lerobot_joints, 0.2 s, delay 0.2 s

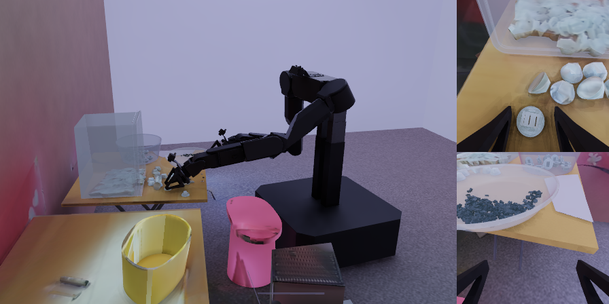R joints 5 4 -2 -106 -5 -1 33, 439 -231 1, 93 -2 -37, -2 -100 0, 99. L joints 58 2 -24 24 20 3 -24, 753 111 20, 82 -12 -56, -15 -99 -1, 49. Camera 1066 1754 772, -32 -88 -34, -94 34 0
{"right_j1.pos": 4.8, "right_j2.pos": 4.4, "right_j3.pos": -1.6, "right_j4.pos": -106.0, "right_j5.pos": -4.5, "right_j6.pos": -1.2, "right_j7.pos": 32.9, "right_grip.pos": 99, "left_j1.pos": 57.9, "left_j2.pos": 1.8, "left_j3.pos": -24.2, "left_j4.pos": 23.9, "left_j5.pos": 19.9, "left_j6.pos": 2.7, "left_j7.pos": -24.5, "left_grip.pos": 49}

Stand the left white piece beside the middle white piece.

{"right_j1.pos": 4.8, "right_j2.pos": 4.4, "right_j3.pos": -1.6, "right_j4.pos": -106.0, "right_j5.pos": -4.5, "right_j6.pos": -1.2, "right_j7.pos": 32.9, "right_grip.pos": 99, "left_j1.pos": 58.0, "left_j2.pos": 2.0, "left_j3.pos": -23.8, "left_j4.pos": 22.4, "left_j5.pos": 20.2, "left_j6.pos": 2.4, "left_j7.pos": -23.7, "left_grip.pos": 39}
